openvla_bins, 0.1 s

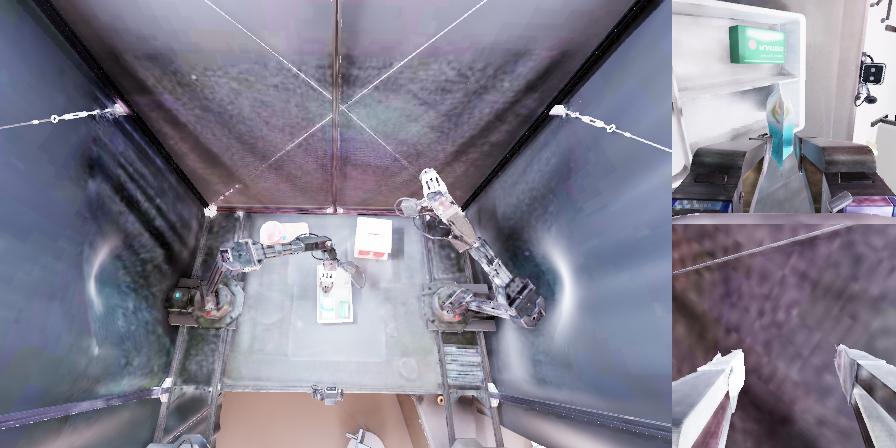R 307 -153 968, -4 -57 82, -47 -72 -52, 46. L -41 273 1148, 2 93 36, 1 36 -93, 16. Camera 1256, 1 -42 -91

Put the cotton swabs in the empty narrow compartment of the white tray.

128 128 128 128 128 128 186 128 128 133 128 128 128 132
